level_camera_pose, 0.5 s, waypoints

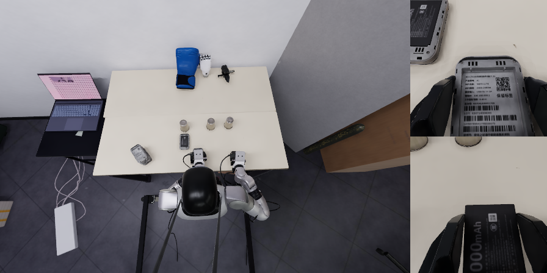R 181 937 241, 2 56 83, 100 0 -3, 48. L -47 986 261, -7 59 81, 100 2 7, 63. Camera 1006, 0 94 35, 100 0 0
R545734310502556583600500497048 L488747315493559581600502507063

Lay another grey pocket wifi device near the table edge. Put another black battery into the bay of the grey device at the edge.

R545734310502556583600500497037 L490746315495558581600501505052
